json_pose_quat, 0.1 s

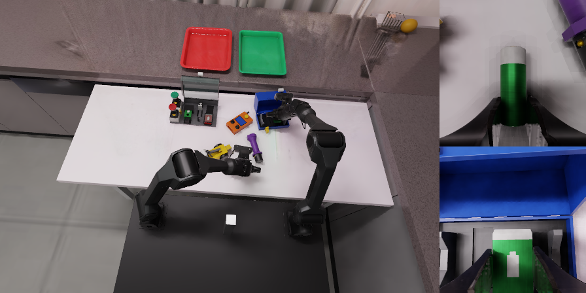R 492 -230 54, 45 16 -88, 18 -98 -9, 34. L 227 -61 16, 41 -6 -91, -12 -99 1, 22. Camera -179 37 995, 46 0 -89, 5 -100 2
{"right": {"position": [0.492, -0.230, 0.054], "rotation": [0.067, -0.966, -0.075, -0.238], "gripper": 0.034}, "left": {"position": [0.227, -0.061, 0.016], "rotation": [0.019, 0.975, -0.058, 0.213], "gripper": 0.022}}

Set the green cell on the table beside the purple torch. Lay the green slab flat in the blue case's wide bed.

{"right": {"gripper": 0.000}, "left": {"position": [0.227, -0.059, 0.016], "rotation": [0.015, 0.976, -0.055, 0.212], "gripper": 0.000}}
